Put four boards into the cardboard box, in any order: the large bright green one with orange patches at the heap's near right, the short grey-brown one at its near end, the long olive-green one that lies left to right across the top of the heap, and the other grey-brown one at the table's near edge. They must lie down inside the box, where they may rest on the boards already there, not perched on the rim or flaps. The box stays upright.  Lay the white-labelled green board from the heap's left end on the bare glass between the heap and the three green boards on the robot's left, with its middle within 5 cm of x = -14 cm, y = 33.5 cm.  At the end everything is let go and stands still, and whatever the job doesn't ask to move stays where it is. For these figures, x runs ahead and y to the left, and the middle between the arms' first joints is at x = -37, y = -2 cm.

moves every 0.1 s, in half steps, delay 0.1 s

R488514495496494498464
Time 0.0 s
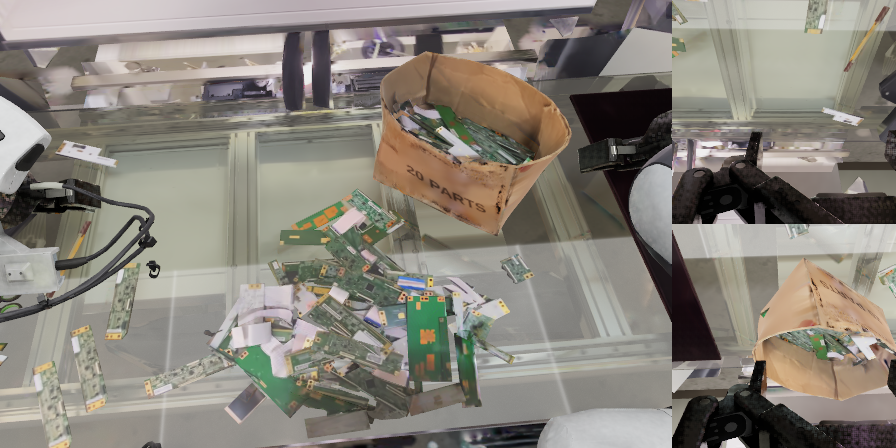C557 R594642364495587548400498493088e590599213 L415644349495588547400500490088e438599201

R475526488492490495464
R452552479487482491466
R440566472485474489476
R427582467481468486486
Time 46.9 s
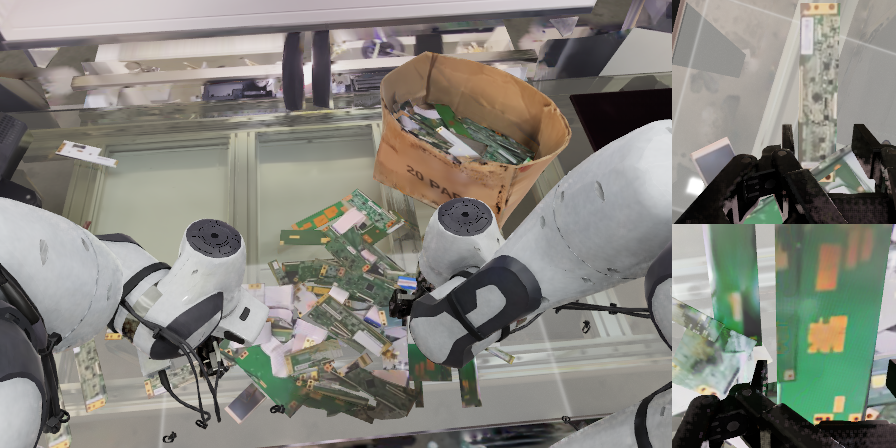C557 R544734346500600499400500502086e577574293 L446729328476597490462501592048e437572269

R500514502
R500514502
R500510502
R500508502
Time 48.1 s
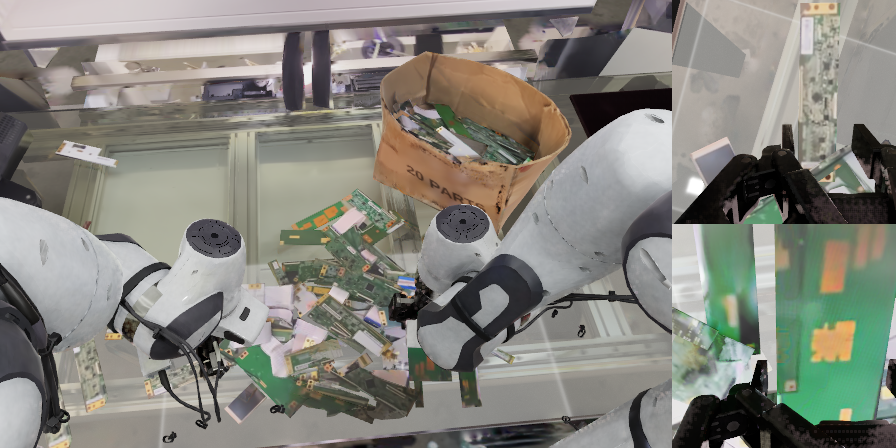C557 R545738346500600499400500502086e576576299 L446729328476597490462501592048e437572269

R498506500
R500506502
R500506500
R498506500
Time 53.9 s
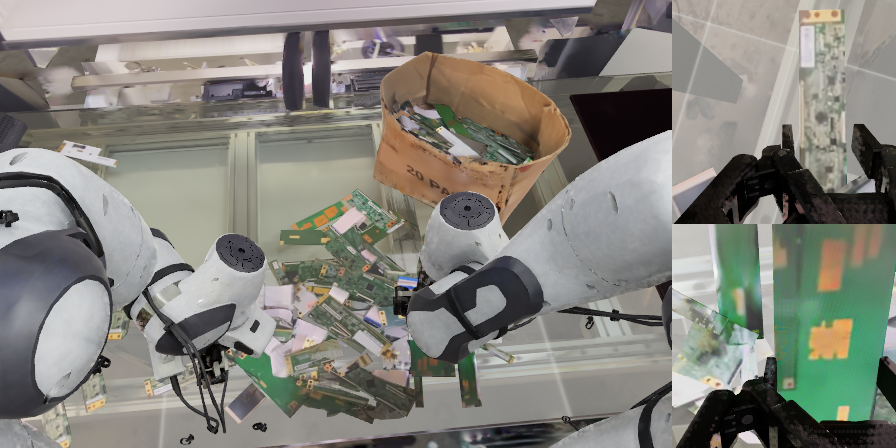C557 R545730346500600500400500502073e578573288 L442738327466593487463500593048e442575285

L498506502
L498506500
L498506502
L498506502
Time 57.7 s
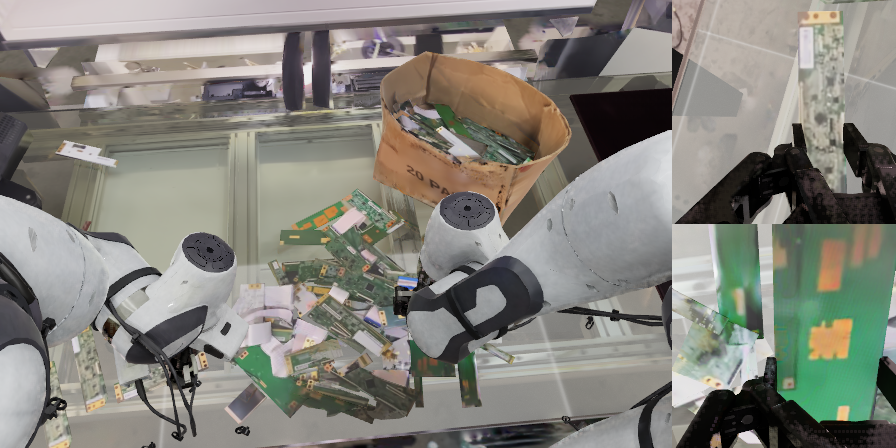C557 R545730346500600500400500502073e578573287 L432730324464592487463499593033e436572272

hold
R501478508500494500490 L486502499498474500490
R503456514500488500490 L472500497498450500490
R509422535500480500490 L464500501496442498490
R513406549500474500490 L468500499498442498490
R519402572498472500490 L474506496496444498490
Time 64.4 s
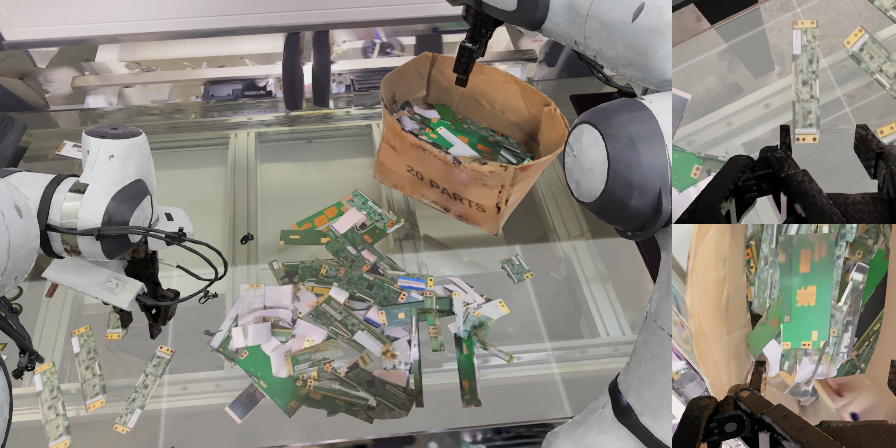C557 R565676446500600500452500412088e581592328 L425708334488592463407502535051e432572265

hold
hold
hold
hold
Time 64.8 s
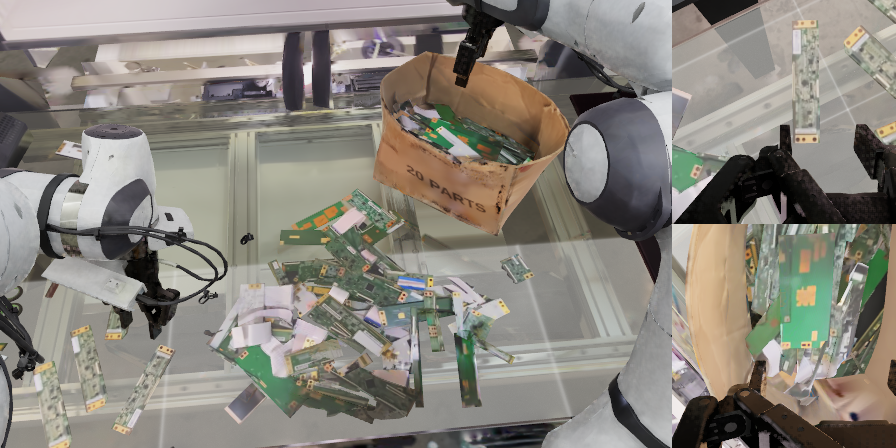C557 R565676446500600500452500412088e581592328 L425708334488592463407502535051e432572265

done
